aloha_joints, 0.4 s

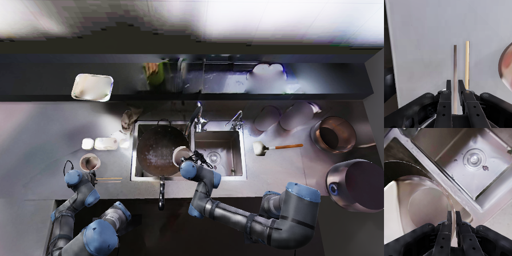R joints -22 -98 -113 -57 76 115, 369 -53 131, 24 -6 -97, -72 -68 -14, 7. L joints -49 -79 -152 -37 92 -49, 289 537 18, 0 5 -100, 100 -1 0, 13. Camera 169 -23 1413, 32 -4 -95, -2 -100 3
[-0.859, -1.380, -2.654, -0.643, 1.612, -0.861, 0.15, -0.380, -1.716, -1.974, -0.987, 1.321, 2.003, 0.08]

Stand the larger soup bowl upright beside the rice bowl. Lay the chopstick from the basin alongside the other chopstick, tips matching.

[-0.960, -1.149, -2.453, -1.042, 1.620, -0.625, 0.60, -0.294, -1.919, -1.735, -0.986, 1.327, 1.833, 0.00]
